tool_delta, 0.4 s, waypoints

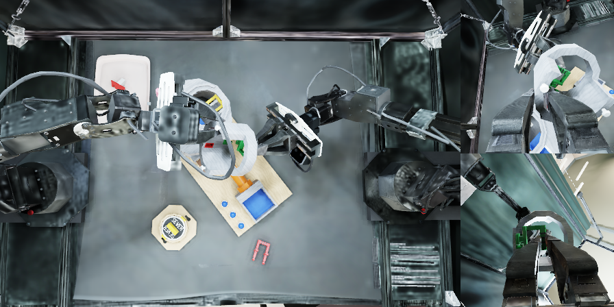R 56 587 69, -87 -14 -48, 46 -58 -67, 4. L -11 530 105, 83 55 5, -7 18 -98, 10. Camera 846, 2 99 10, 100 -2 0

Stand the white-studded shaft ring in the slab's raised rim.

R486501501499495503496 L506497497501502500490
